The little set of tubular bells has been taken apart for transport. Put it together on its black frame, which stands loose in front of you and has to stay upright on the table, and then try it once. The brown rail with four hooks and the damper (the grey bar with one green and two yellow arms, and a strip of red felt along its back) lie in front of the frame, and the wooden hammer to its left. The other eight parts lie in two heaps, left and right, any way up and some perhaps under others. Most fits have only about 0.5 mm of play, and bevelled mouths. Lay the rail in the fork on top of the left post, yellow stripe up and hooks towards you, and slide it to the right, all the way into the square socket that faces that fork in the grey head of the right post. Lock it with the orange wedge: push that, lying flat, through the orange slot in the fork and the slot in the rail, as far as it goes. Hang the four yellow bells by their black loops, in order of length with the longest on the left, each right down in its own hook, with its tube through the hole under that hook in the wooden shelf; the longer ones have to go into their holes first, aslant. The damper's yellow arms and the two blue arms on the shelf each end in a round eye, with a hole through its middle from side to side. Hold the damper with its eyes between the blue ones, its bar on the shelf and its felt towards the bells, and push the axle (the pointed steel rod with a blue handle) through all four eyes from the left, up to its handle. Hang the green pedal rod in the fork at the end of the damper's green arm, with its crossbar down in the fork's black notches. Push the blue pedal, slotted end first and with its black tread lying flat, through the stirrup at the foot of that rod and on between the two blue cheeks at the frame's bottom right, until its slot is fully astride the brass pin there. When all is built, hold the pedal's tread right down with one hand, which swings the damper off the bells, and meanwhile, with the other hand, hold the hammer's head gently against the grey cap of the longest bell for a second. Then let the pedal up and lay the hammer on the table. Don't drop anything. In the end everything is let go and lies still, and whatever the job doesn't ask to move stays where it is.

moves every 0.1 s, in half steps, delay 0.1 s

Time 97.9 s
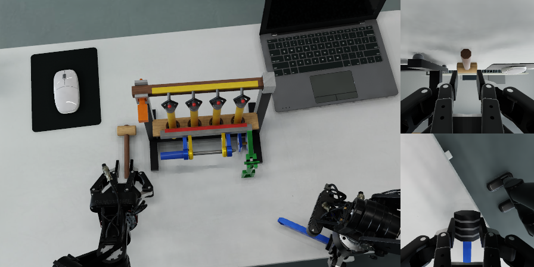C571 R573793288501600500455500411036e618690276 L460797334497550586600500503029e430721248

R403502485500568500490e412494568
R416504480498562500490e383446589
R437498505503552494490e374432582
R441496523509540495490
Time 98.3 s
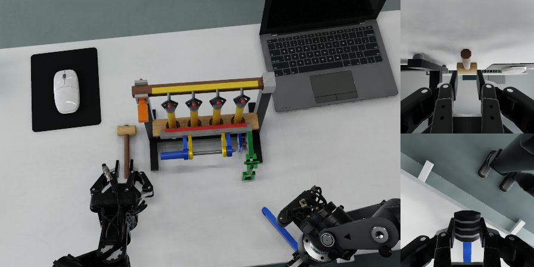C571 R557795282499600496420497441036e604690286 L460797334497550586600500503029e430721248

R440500513504534498490
R443504504502534498490
R447504506502532498490e428488516
R449502506502528500490
